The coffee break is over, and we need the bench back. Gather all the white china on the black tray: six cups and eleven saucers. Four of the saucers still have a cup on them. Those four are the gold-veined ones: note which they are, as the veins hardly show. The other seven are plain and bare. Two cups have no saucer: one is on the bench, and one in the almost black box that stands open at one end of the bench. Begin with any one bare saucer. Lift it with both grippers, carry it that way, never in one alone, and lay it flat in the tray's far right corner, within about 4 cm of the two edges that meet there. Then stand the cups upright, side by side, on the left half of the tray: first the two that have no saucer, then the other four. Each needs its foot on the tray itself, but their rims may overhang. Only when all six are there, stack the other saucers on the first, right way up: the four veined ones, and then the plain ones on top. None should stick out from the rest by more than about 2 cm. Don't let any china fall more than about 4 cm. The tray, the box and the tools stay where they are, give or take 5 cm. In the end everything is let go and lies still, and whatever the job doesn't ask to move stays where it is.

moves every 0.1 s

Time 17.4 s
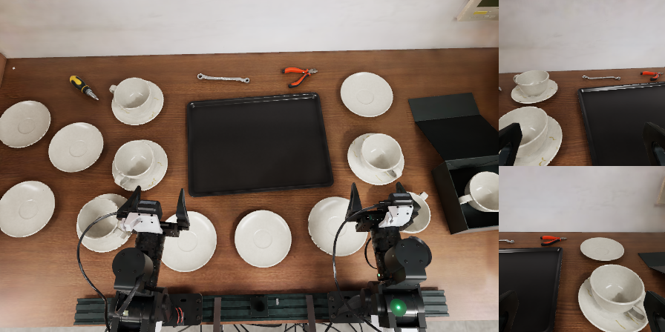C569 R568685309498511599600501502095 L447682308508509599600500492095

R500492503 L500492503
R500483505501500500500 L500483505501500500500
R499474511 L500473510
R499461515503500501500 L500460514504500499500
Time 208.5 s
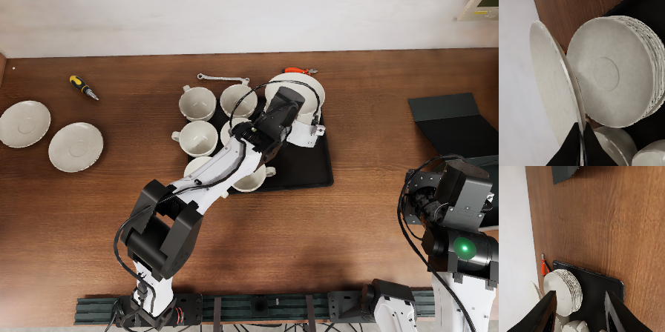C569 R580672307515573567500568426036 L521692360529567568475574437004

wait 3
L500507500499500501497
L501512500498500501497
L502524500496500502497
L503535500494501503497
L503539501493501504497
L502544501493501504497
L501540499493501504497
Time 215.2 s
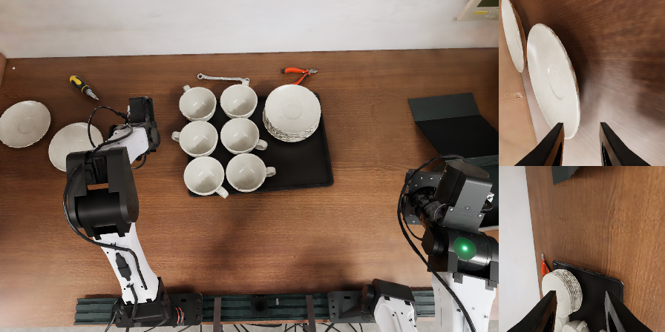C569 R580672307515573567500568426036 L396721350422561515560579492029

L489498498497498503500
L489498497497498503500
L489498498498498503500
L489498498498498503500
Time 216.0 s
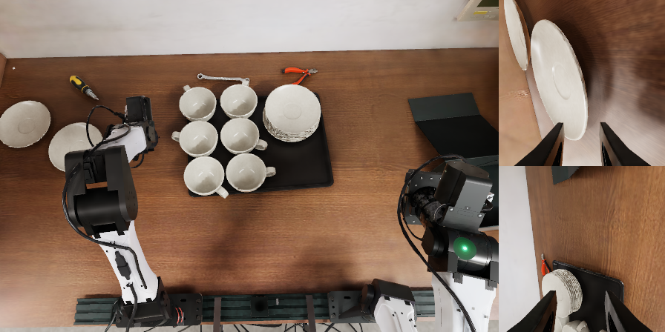C569 R580672307515573567500568426036 L393721349420559512558581491029

hold
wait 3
L498504501
L495509501
L487512501
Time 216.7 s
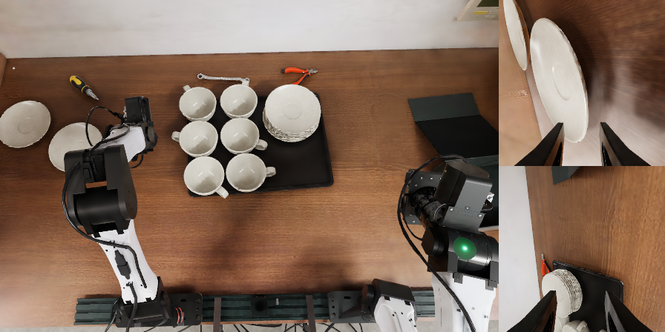C569 R580672307515573567500568426036 L392722349420559512558581491029

L481514502
L482510501
L487506501
L495503503
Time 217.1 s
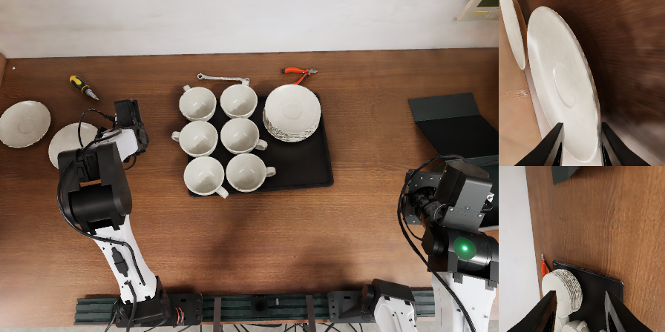C569 R580672307515573567500568426036 L385724349419558510557582491029

L500501505501503498500
L503502505502502498500
L503502504502502498500
L503502504502501498500
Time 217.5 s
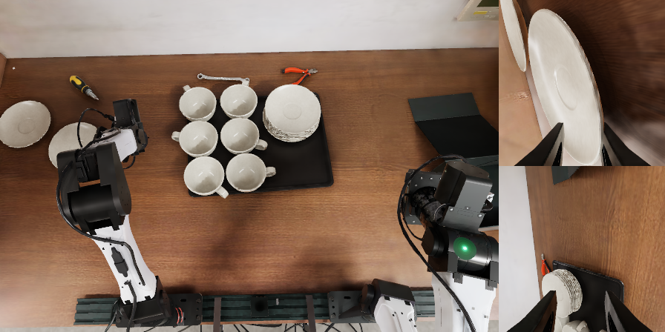C569 R580672307515573567500568426036 L385724349419558510557582490029

L502502503
L502502502
L502502502
L502501501
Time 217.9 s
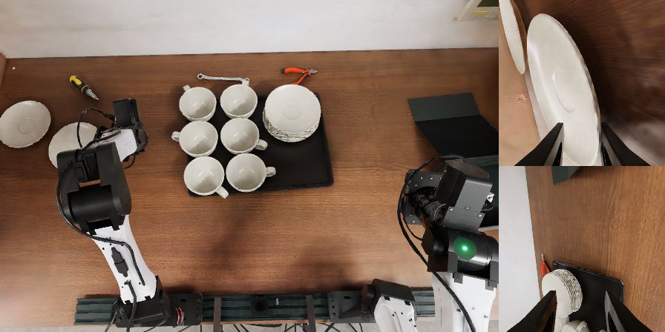C569 R580672307515573567500568426036 L385724350420559512558581491029

hold
hold
hold
L501500500500500500471
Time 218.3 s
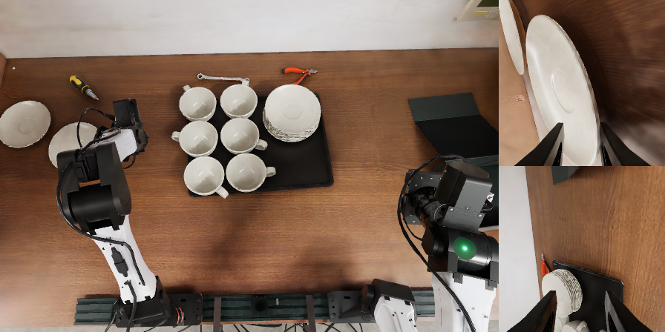C569 R580672307515573567500568426036 L385724350420559512558581491018

L500500500500500500471
L500500500500500500493
hold
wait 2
L500484503502500500496
